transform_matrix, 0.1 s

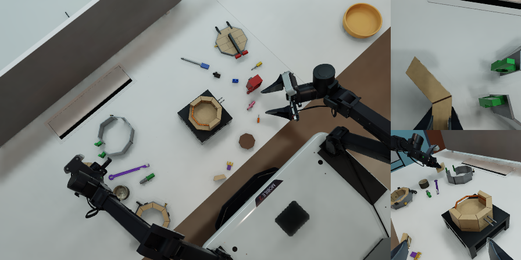R 279 -167 237, 54 80 -24, 78 -59 -22, 76. L 562 424 68, 65 -4 -76, 4 -100 8, 15. Camera 204 200 1200, 17 -13 -98, -69 -73 -2
right matrix: 0.321 0.775 0.544 0.279 0.065 -0.591 0.804 -0.167 0.945 -0.223 -0.241 0.237; gripper: 0.076
left matrix: 0.758 0.040 0.651 0.562 0.084 -0.996 -0.036 0.424 0.646 0.082 -0.759 0.068; gripper: 0.015

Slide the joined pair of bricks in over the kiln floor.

right matrix: 0.409 0.758 0.508 0.279 -0.001 -0.557 0.831 -0.159 0.913 -0.340 -0.227 0.242; gripper: 0.071
left matrix: 0.741 0.028 0.671 0.534 0.142 -0.983 -0.116 0.403 0.657 0.181 -0.732 0.083; gripper: 0.000
